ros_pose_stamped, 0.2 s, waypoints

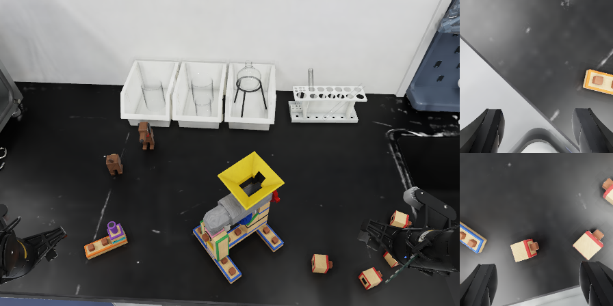R 284 -249 177, 43 18 -88, -30 -89 -33, 56. L 225 412 163, 31 30 -90, 69 -73 -1, 48. Camera -1 24 766, 65 3 -76, 5 -100 0
right_pose: {position: {x: 0.2838, y: -0.2488, z: 0.1772}, orientation: {x: -0.952, y: 0.187, z: -0.201, w: 0.134}}
right_gripper: {position: 0.0560}
left_pose: {position: {x: 0.2249, y: 0.4123, z: 0.1630}, orientation: {x: -0.907, y: -0.360, z: -0.203, w: 0.086}}
left_gripper: {position: 0.0484}

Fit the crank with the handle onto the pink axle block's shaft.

right_pose: {position: {x: 0.2838, y: -0.2488, z: 0.1773}, orientation: {x: -0.952, y: 0.187, z: -0.201, w: 0.135}}
right_gripper: {position: 0.0562}
left_pose: {position: {x: 0.2157, y: 0.4136, z: 0.1415}, orientation: {x: -0.883, y: -0.443, z: -0.151, w: 0.037}}
left_gripper: {position: 0.0532}
